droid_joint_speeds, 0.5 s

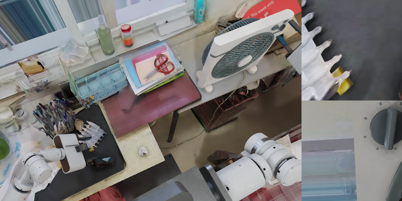R joints 54 -31 -34 -76 143 39 15, 397 -818 421, 100 -1 0, 0 5 -100, 85. L joints -117 -73 144 -110 -47 78 31, 398 134 98, 5 -57 -82, -100 4 -9, 93. Camera 62 -8 1217, 35 -18 -92, -45 -89 0

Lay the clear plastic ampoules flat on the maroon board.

[0.00, 0.00, 0.00, 0.00, 0.00, 0.00, 0.00, 0.10, 0.25, -0.35, -0.07, -0.01, 0.77, 0.16, -0.36, 0.01]
